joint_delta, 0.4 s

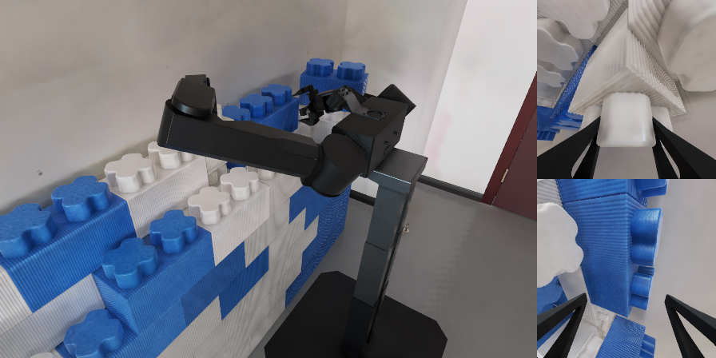R joints -33 54 19 -140 -22 40 82, 368 -252 1090, 92 -2 -39, 39 -3 92, 99. L joints -60 -137 67 97 -69 -4 54, 505 137 1154, 37 -38 -85, 72 70 0, 55. Camera -274 885 1640, 47 -68 -56, -82 -57 0

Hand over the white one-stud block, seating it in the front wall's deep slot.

R496515491498501525463500 L505509500519501489497485
